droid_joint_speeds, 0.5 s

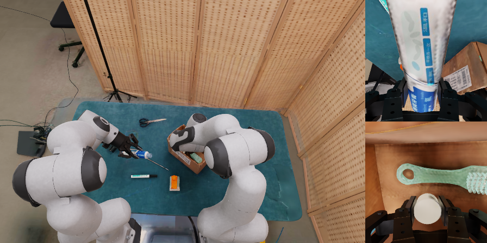R joints -4 18 22 -143 15 159 -1, 440 -74 47, -5 20 -98, -65 -75 -12, 29. L joints 25 -3 -15 -147 -45 111 -78, 357 167 175, -22 -69 -69, 95 -30 0, 35. Camera -127 -47 1245, 54 -1 -84, 2 -100 2

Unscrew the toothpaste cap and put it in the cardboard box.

[0.00, 0.00, 0.00, 0.00, 0.00, 0.00, 0.00, 1.00, 0.00, 0.00, 0.00, 0.00, 0.00, 0.00, 0.00, 1.00]
